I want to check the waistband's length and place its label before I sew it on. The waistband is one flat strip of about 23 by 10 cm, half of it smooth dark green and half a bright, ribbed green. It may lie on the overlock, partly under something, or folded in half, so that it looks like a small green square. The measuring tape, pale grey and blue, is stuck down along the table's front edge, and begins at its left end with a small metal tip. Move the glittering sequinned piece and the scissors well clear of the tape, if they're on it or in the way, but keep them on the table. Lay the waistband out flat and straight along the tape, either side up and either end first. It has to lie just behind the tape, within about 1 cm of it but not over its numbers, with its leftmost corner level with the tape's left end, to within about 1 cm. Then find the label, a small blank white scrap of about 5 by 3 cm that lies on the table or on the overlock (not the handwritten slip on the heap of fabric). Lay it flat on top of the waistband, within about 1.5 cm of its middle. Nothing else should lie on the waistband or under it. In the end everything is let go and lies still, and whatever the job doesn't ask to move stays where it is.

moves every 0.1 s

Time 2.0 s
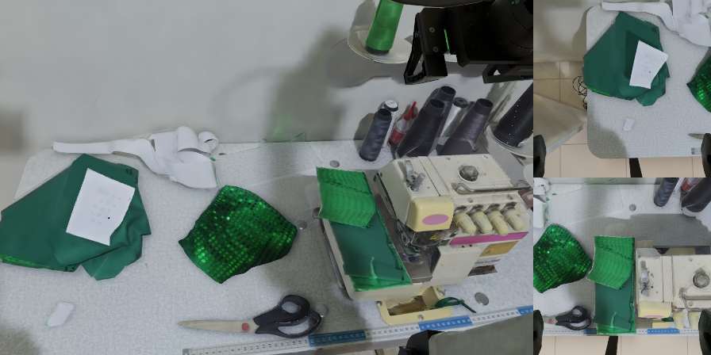C547 R557561350492587549599500517098 L428562329492587548599501515099

L507512505499503500492
L515525509497505500492
L521535512496507501500
L517524511499505501500
L514520512501504502492
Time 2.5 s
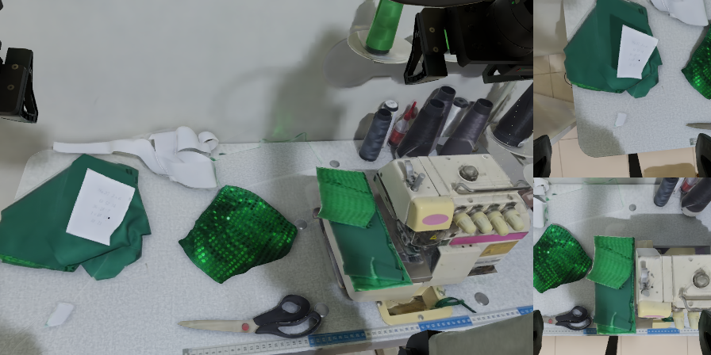C547 R557561350492587549599500517098 L434574332497591542600500507090

L514520514502504502492
L520528515500506502500
L515521512500505501500
L514522513500504501492
L515526515499505501492
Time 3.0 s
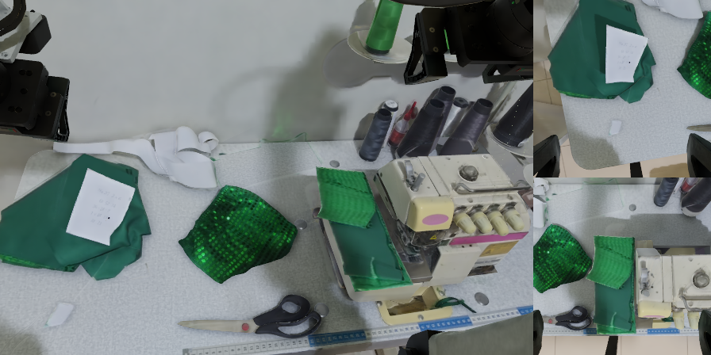C547 R557561350492587549599500517098 L441584336499591541600502498079

L521535516497506501500
L516528514498505501500
L515527515499504501492
L516527516499505501492
L520534516497506501500
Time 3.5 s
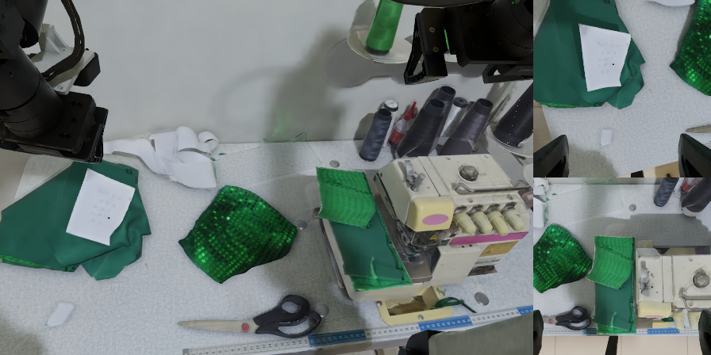C547 R557561350492587549599500517098 L448596341502593536599502489070

L516528513497505501500
L516528513498505501492
L517528514499505501492
L521535514497506501495
L516529511497505501500
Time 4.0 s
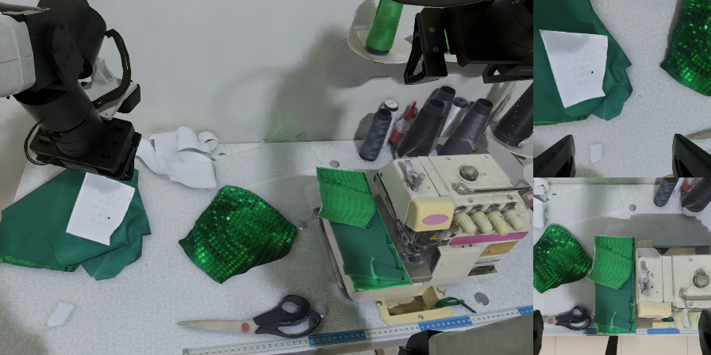C547 R557561350492587549599500517098 L456609346504595531598502480062

L516529512498505501492
L517529513498506501492
L522536514497507501500
L517530510497506501500
L517530509497506501492
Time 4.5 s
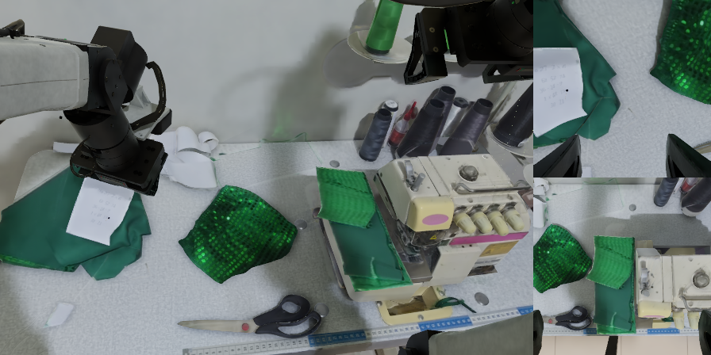C547 R557561350492587549599500517098 L462621351506596527596502473053

L518530511497507501492
L522536513496508501500
L518529511497507501500
L518525514499507500492
L520522518500508500492
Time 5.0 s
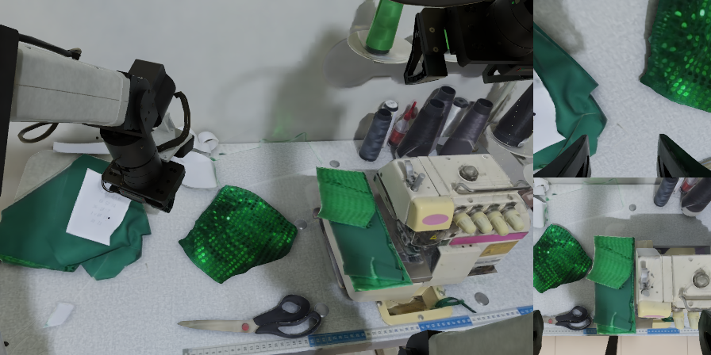C547 R557561350492587549599500517098 L468634353506598520594501465042

L524527520499509500500
L521524515498508500500
L518521512498507500492
L515516511499506500492
L515515511499506499495
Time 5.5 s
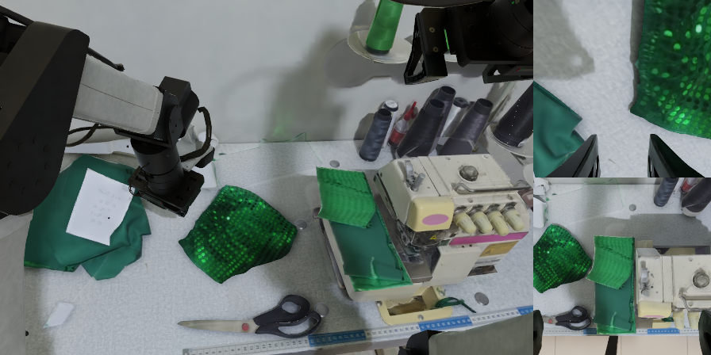C547 R557561350492587549599500517098 L474644359507598517591501458033

L514514508498505499500
L512512506498504499500
L511509505498504499500
L511508504499504499500
L511508503498504499500
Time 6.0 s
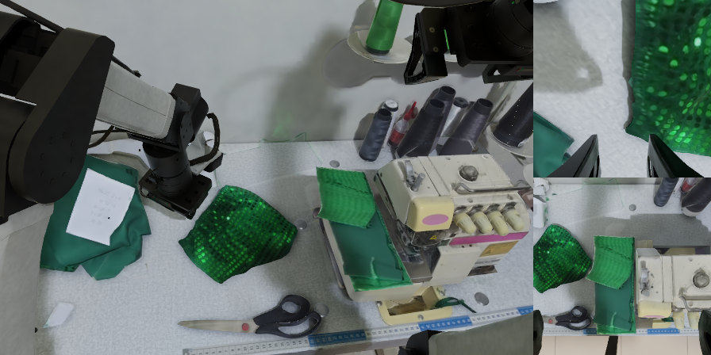C547 R557561350492587549599500517098 L477648361507598516589501455032

L510508502498504499500
L510508502498504499500
L508506501498503499500
L507504501498502499500
L507502500
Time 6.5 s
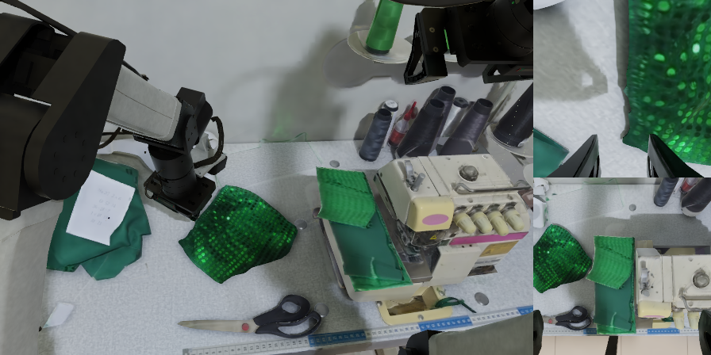C547 R557561350492587549599500517098 L478651362507599515589501453032

L506501500
L506502499
L505502498
L504502497
L502502496
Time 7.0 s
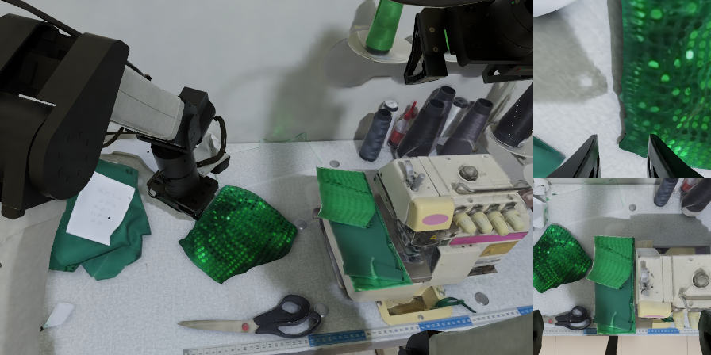C547 R557561350492587549599500517098 L480651362508599515588500453032

L501501497
L500500498
hold
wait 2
L500508500
L501515500
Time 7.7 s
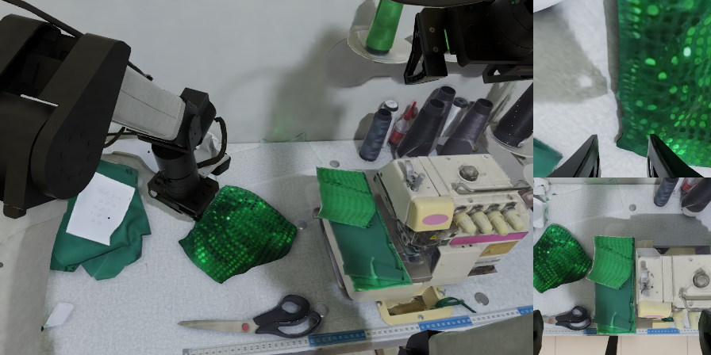C547 R557561350492587549599500517098 L480652362508599513588499452032

L501520499
L501520499
L500517499501501500500
L500514498
L500512497
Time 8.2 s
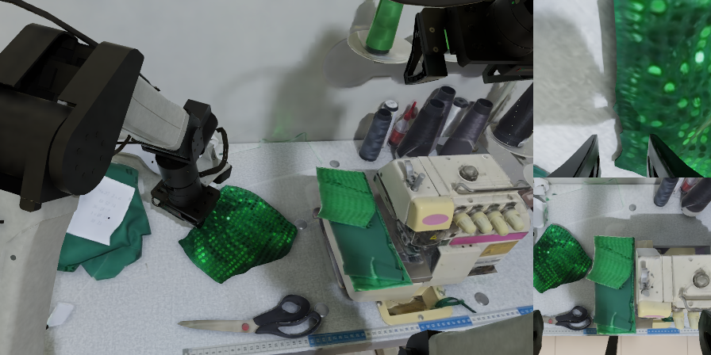C547 R557561350492587549599500517098 L480657362508599513587499452032

L499512496
L499513496
L498514496
L498513495
L498510495
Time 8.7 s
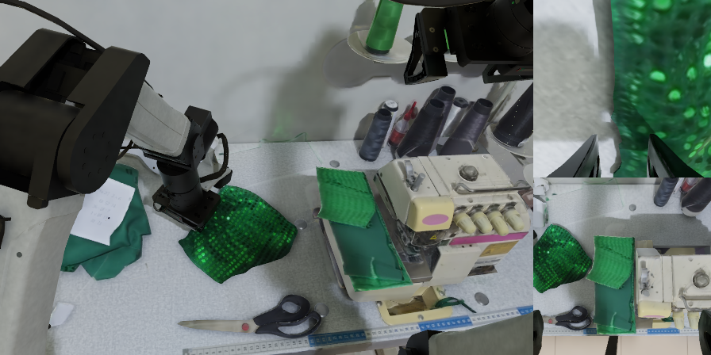C547 R557561350492587549599500517098 L481660362509599513587499451032

L498507496
L498505496500499500486
L498505496500499500486
L498505496500499501493
L498503497
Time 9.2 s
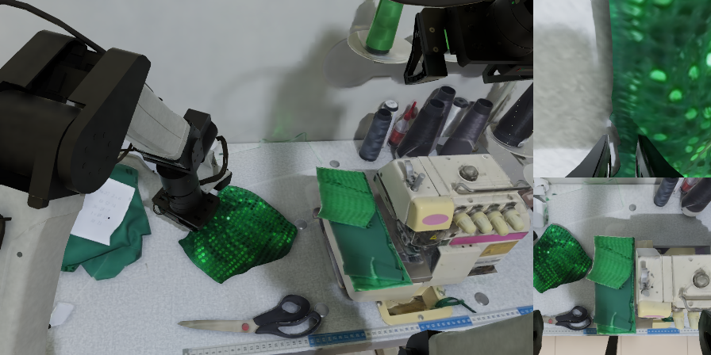C547 R557561350492587549599500517098 L481661362509599514587499451019

L498502497
L498502497
L498501497499500501481
L499501497499500501481
L499501497499500501492
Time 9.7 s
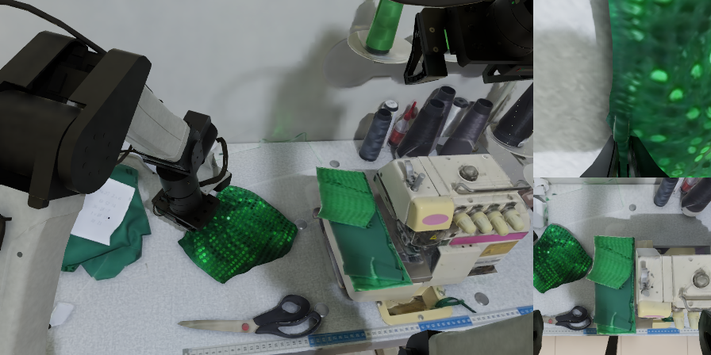C547 R557561350492587549599500517098 L481661362509599515587500451009

L499500498499500500492
L500500499499500500492
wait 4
L503496508
L506494515
L509492521
L508492519
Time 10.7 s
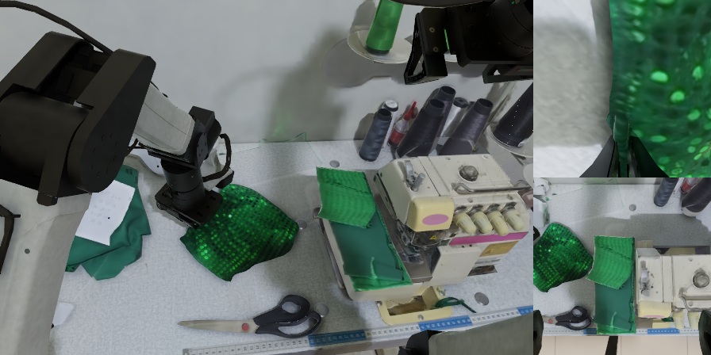C547 R557561350492587549599500517098 L482661364508599512587499451009

L508493518
L507493517
L507494518503499499492
L507494518503499499492
L507494518503500499492
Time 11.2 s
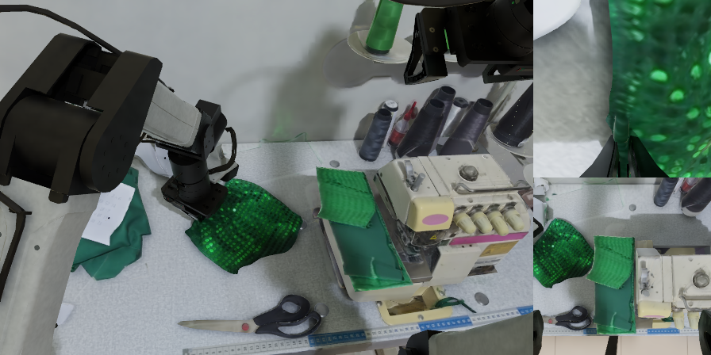C547 R557561350492587549599500517098 L483661367507599511587499451009

L507494519504500499492
L507494518504500499492
L505494515504500499492
L504494513504500499492
L504494512504500499492
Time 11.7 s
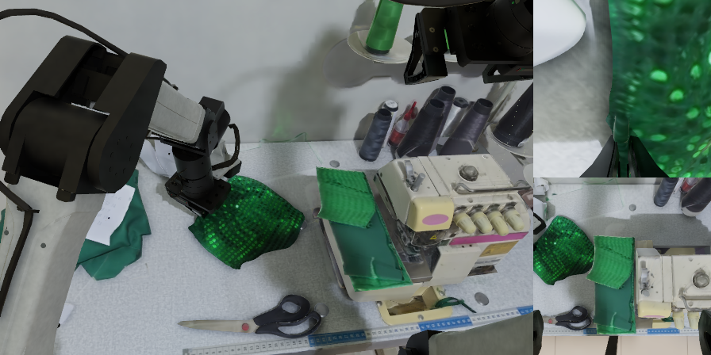C547 R557561350492587549599500517098 L484661370508599511587499451009

L504494511504500499492
L504494512504500499492
L504494512504499498492
L503494511503499498492
L502496507
L501498504
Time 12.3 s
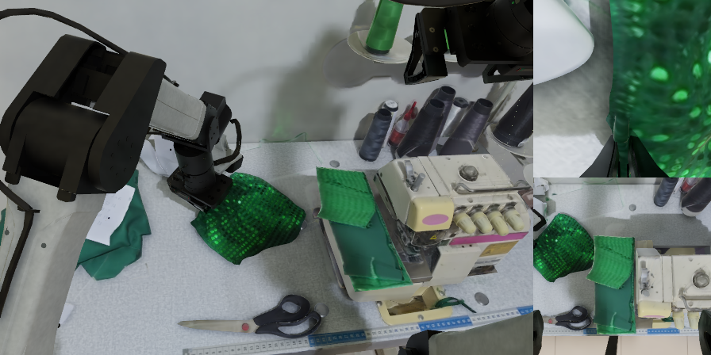C547 R557561350492587549599500517098 L485659372508599513587499451009

hold
hold
hold
R494513495499494498500 L499500501500500500526
R487526491497487496500 L499500501500500500526
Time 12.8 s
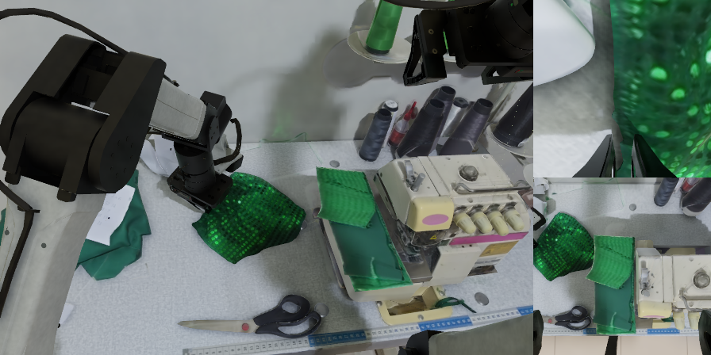C547 R557563350491587548598500519098 L485659372508599513587499452023

R486528489497486495500 L499500501500500500519
R484528489498483494493 L499489500
R484529491500481494493 L499477499
R486526491500483495500 L499474498
R485528491499481494500 L499464498
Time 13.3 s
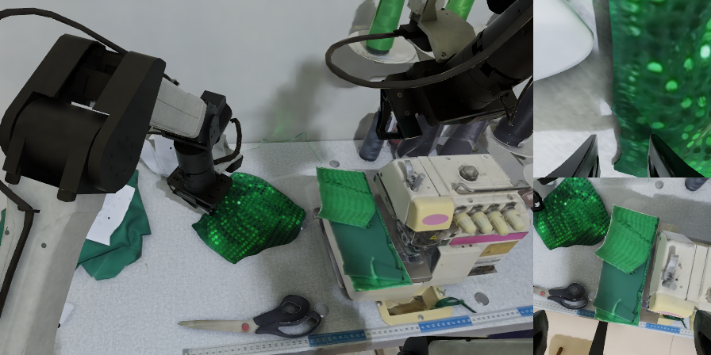C547 R551576344487591540592496538092 L485658371508599511587499452033

R483529492500480494500 L498454499
R484527492500482495500 L499454501503501499500
R486527491499483495493 L489457493503499499500
R487525493500483495493 L478465482502497500500
R485528491499482494500 L469471471500495500500
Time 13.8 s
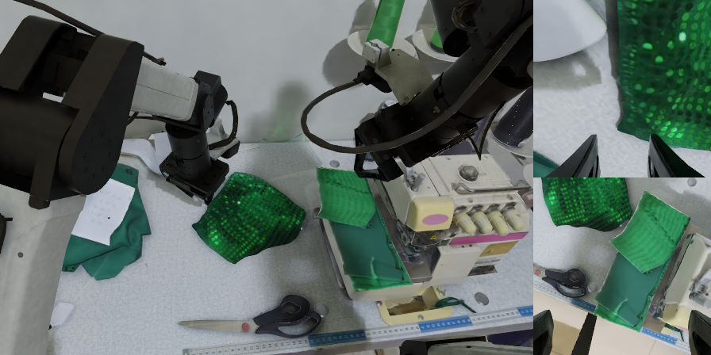C547 R544588340485593533581492558085 L482647368508599513588499453033

R485529490499482494500 L464475468499495501508
R486528490499483495500 L465477470500495501508
R487528490499483495500 L466477469500495501500
R490520493500487496500 L475481477
R490520493500487496492 L475481477501498500500
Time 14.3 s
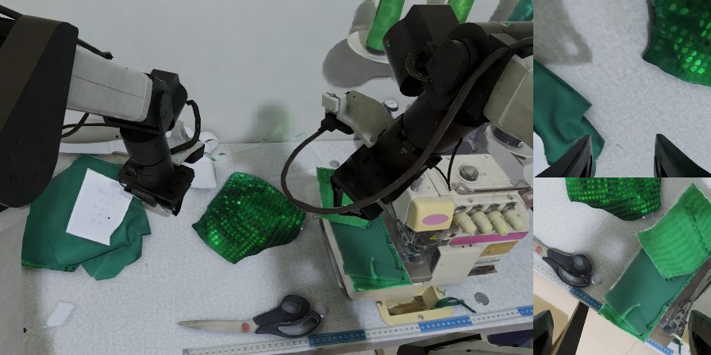C547 R539598337484595527568490573084 L469642357506599511592499461040

R489522492500486496492 L473482475501498500500
R487528489498484495500 L467482468500497501500
R490522491498487496500 L475483476
R490522492499487496500 L476483476501498500508
R490525492498487496500 L474484472499498501508
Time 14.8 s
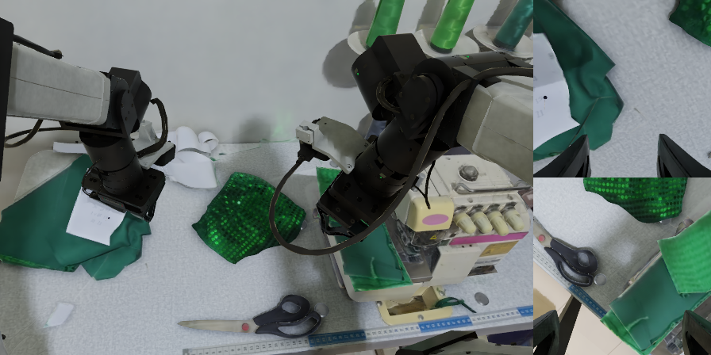C547 R534606334485596524554488583078 L459637349505599512594499467046

R487532488496484495500 L469483466499497501500
R491526490497488495500 L476485473
R491525491497487495493 L476485471499498500500
R490526491498487495493 L475487469498498500500
R488531488496484495500 L470486463497497500500
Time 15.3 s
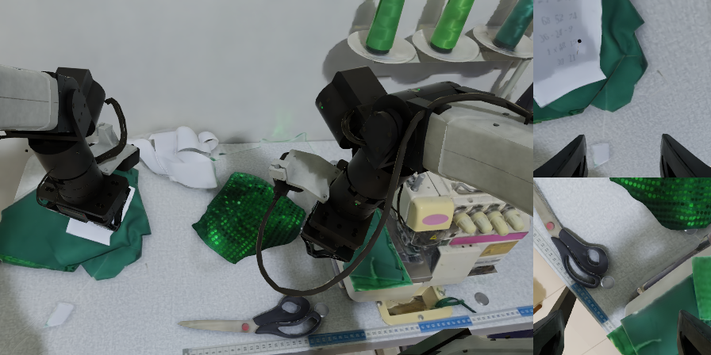C547 R530616330486598518539489592071 L448632340503599512597500474047

R492526489497488496500 L477487469
R492525491497487496500 L479487469498499500508
R490526490497486495500 L478488466498499500508
R488531487496484494500 L473487461497498500500
R492525488497488495500 L480489468
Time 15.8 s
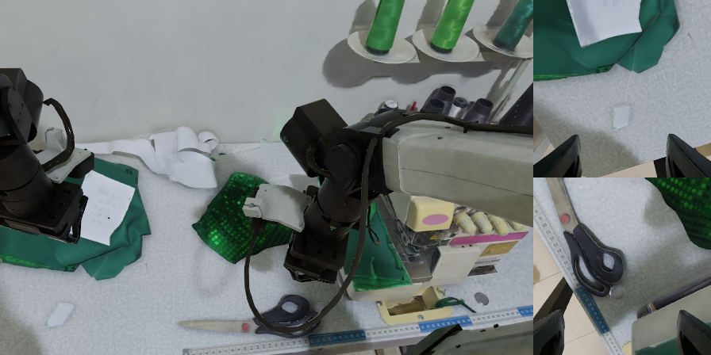C547 R525626327489599512522491597071 L436627331502599511598501481055

R491528488497486495493 L492493478
R488532487496483495493 L501498485498504499500
R490533486496484494500 L504500487498503499500
R490534485496483494500 L504500489498503499500
R490531487497484495500 L504499490
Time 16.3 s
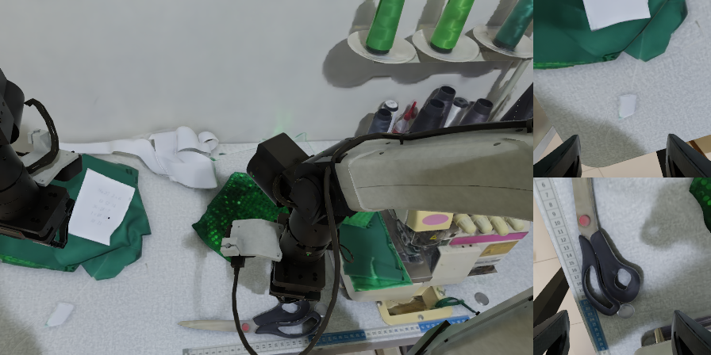C547 R519637323493600507503494600065 L434627328501599510598501481055

R489531487496484495500 L504499490
R495523490497488496500 L504498492
R497519491497490496492 L503498495
R498516491498491496492 L501499498
R499518488497490495500
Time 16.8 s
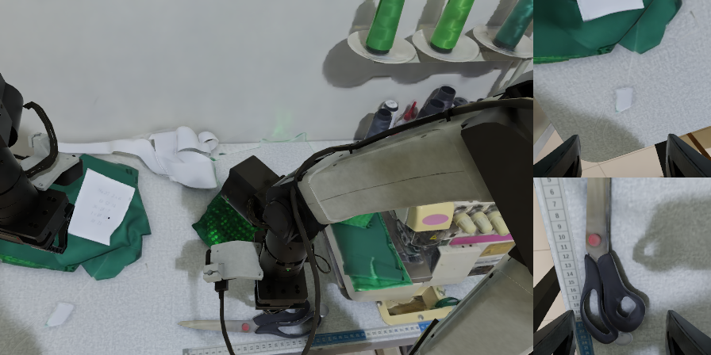C547 R515645321496600505489495599057 L435626326502600509598500479055

R500516488496491496500
R502514490497493496500
R503513490497494496500
R503512489496494496500
R504513489496494496500
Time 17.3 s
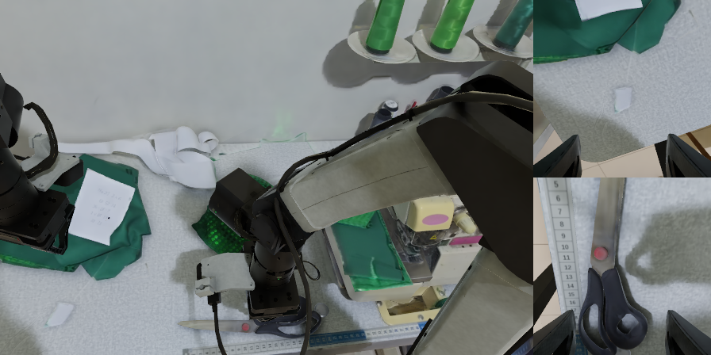C547 R513649320497600504482496598057 L435626326503600509598499479055

R504512489496494496500
R504509490497495496500
R505506491497496496500
R507504492497497497500
R507504493497498497500
